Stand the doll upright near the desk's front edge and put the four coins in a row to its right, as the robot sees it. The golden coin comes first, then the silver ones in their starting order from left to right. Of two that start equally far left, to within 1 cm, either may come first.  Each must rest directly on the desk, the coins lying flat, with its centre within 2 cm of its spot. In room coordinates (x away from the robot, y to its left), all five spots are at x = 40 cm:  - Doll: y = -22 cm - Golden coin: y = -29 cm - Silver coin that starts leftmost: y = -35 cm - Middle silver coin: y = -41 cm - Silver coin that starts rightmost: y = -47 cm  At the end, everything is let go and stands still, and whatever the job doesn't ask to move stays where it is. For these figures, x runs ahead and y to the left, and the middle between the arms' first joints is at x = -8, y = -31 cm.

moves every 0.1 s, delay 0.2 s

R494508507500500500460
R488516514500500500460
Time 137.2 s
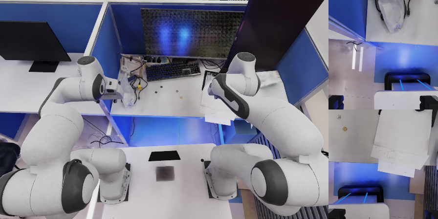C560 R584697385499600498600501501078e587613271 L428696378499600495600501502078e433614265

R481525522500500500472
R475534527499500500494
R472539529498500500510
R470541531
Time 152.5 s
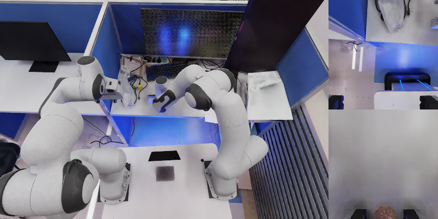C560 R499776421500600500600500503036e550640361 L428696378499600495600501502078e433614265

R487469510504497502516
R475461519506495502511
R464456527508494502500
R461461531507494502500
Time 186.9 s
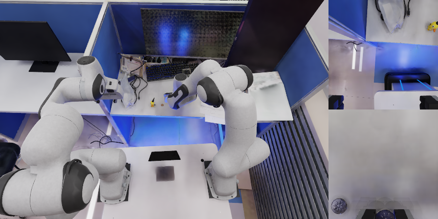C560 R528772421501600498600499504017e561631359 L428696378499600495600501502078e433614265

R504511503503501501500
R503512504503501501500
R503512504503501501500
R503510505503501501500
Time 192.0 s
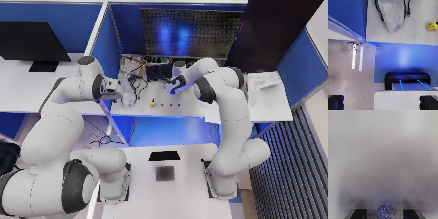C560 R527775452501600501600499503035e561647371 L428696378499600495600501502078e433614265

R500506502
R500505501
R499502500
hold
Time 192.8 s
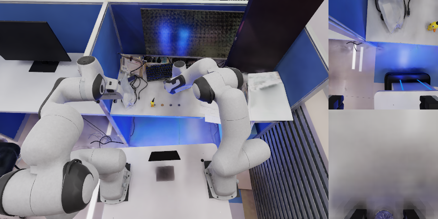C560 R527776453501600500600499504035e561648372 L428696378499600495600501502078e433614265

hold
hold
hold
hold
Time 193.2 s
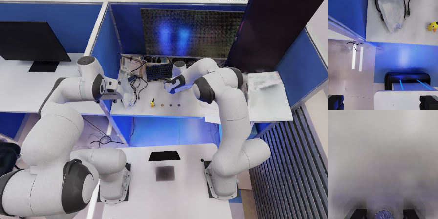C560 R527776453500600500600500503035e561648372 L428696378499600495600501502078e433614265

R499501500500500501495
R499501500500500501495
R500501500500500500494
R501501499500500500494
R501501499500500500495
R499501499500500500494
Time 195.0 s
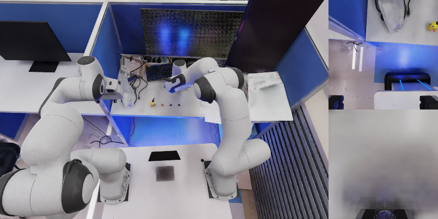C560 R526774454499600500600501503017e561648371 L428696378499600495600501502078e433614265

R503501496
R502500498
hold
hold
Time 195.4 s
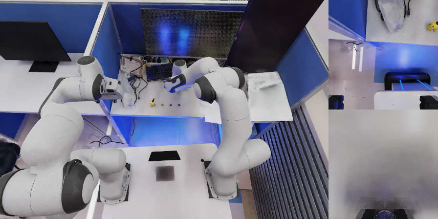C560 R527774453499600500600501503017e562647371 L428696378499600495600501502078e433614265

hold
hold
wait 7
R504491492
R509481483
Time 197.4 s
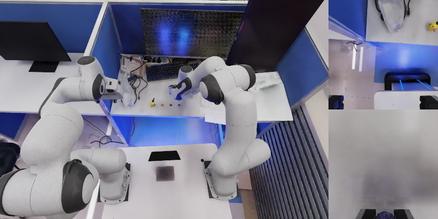C560 R537769435500600500600500502017e565633362 L428696378499600495600501502078e433614265

R511500478
R509502483
R507504487
R506506489
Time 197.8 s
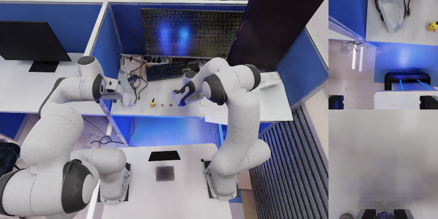C560 R542770426500600500600500502017e567630360 L428696378499600495600501502078e433614265

R505506492
R503506495
R501508499
R500509500
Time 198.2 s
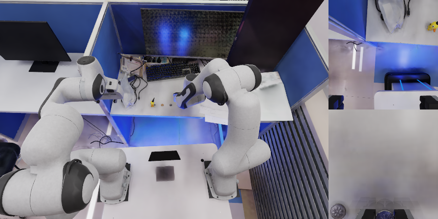C560 R544772422500600500600500502017e567630359 L428696378499600495600501502078e433614265

R500512502
R500513502
R500513503
R499511503
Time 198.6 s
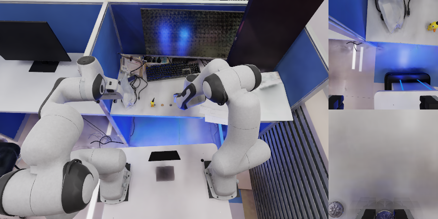C560 R544773422500600500600500502017e567630359 L428696378499600495600501502078e433614265

R499509503
R499508504
R499507504
R499507504
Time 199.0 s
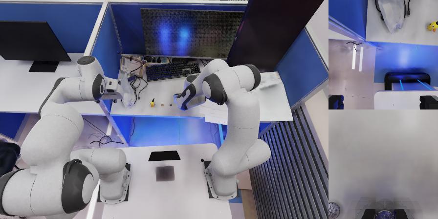C560 R545774421500600500600500502017e567630360 L428696378499600495600501502078e433614265

R498506504
R497504504
R496502503
R497500502
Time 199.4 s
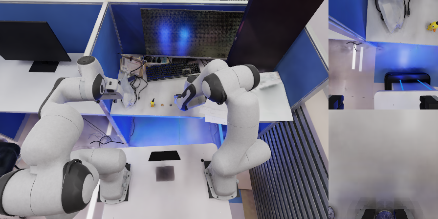C560 R545775422500600500600500503017e567631361 L428696378499600495600501502078e433614265

R498499501
hold
hold
hold
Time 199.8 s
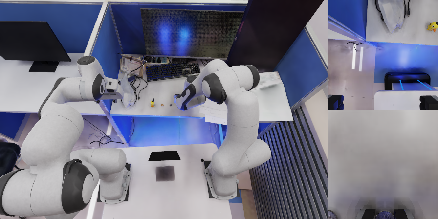C560 R544776423499600501600501503017e567632362 L428696378499600495600501502077e433614265

R501499499
R501499499
R501499499
hold
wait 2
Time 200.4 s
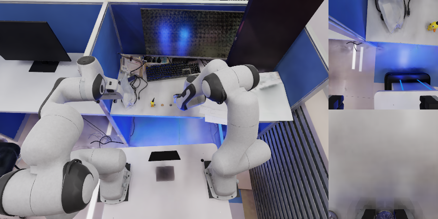C560 R544776423499600501600501503017e567632362 L428696378499600495600501502077e433614265

R501499498499500499518
R501499498499500499518
R501493498499501499512
R501487499
R500473498
R500460497
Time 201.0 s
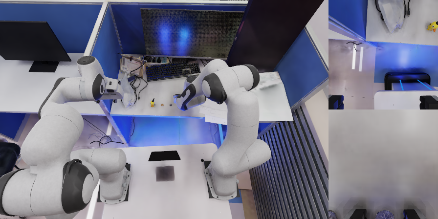C560 R544776423499600500600501504035e567632361 L428696378499600495600501502077e433614265

R500450493
R500445487
R501444479
R501444474
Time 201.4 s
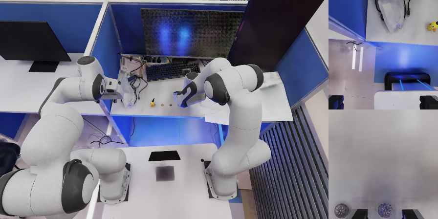C560 R544768424500600500600500504033e569627357 L428696378499600495600501502077e433614265

R501459476
R501473480
R500486484
R500494488
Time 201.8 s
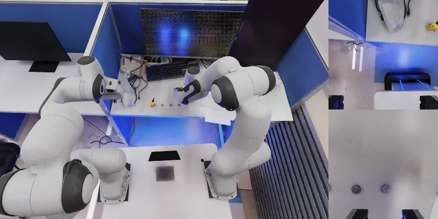C560 R544756421500600500600500504033e571620348 L428696378499600495600501502077e433614265

R499497490
R499497493
R498496496
R498496498
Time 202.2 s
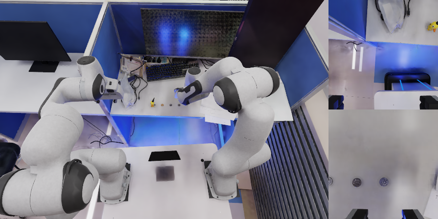C560 R545753418501600500600499504033e572617345 L428696378499600495600501502077e433614265

R499497499
hold
hold
hold
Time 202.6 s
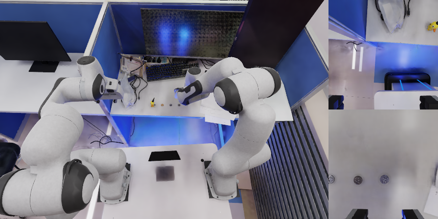C560 R544752417500600500600500502033e573617344 L428696378499600495600501502077e433614265

R499502501
R499502501
R499501501
R500501501
R500501502
R501501502
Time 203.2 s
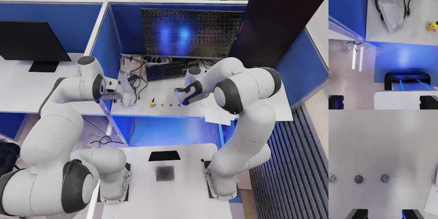C560 R544752417500600500600500502033e573617343 L428696378499600495600501502077e433614265

R501501502
R501501502
R501501502
R501501502
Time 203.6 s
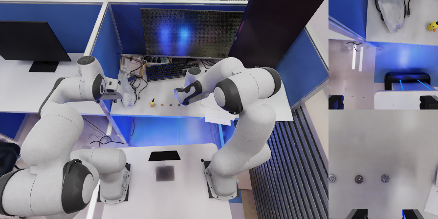C560 R544752417500600500600500502033e572617343 L428696378499600495600501502077e433614265

R501501502
R500501502
R500501501
hold
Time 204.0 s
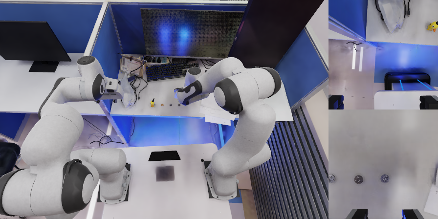C560 R544752417500600500600500502033e573617343 L428696378499600495600501502077e433614265

hold
hold
hold
hold
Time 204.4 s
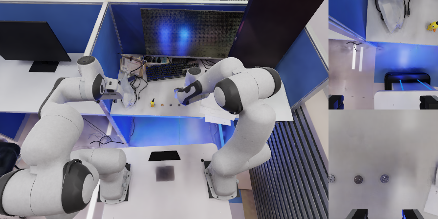C560 R544752417500600500600500502033e573617343 L428696378499600495600501502077e433614265

done
